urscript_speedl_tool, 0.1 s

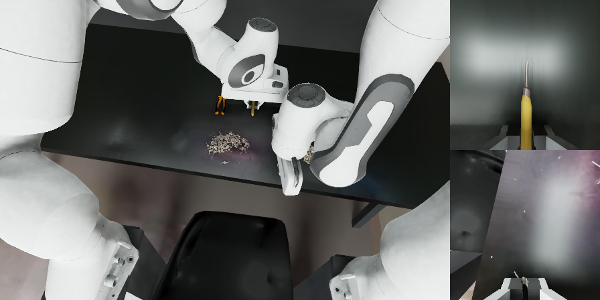R 157 692 399, -1 100 0, -5 0 100, 4. L 92 696 633, 0 100 0, 99 0 -11, 10. Camera 707, 0 83 55, 100 0 0

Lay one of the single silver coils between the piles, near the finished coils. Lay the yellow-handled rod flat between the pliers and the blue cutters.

speedl(in_tool([0.000, 0.000, 0.000, 0.00, 0.00, 0.00]), a=5) # right
rq_move(202) # right
speedl(in_tool([-0.002, -0.017, 0.007, 0.02, 0.00, 0.02]), a=5) # left
rq_move(167) # left
